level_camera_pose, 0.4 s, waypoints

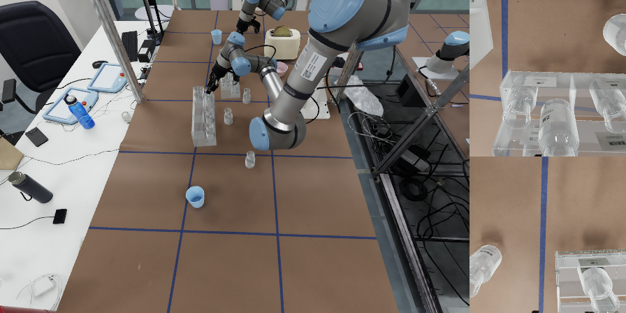R -5 852 1485, -34 94 1, -1 1 -100, 51. L -149 837 1032, -50 87 -3, 7 0 -100, 39. Camera 1000, -1 82 58, 100 1 0
R499713621466594501499501400051 L463709508450587497507500400039

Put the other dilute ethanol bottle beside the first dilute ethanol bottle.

R500715654466594502497501400056 L462709508450587496508500400000
